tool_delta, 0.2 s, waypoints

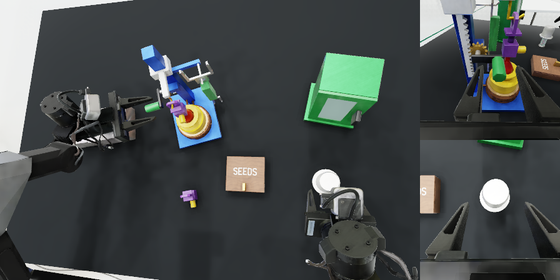R 102 592 -8, 3 70 71, 100 0 -5, 71. L -275 561 183, 97 8 22, 22 -1 -98, 40. Camera 703, -23 96 18, 97 23 0

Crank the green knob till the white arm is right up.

R500500500500500500499 L499499504501500500499
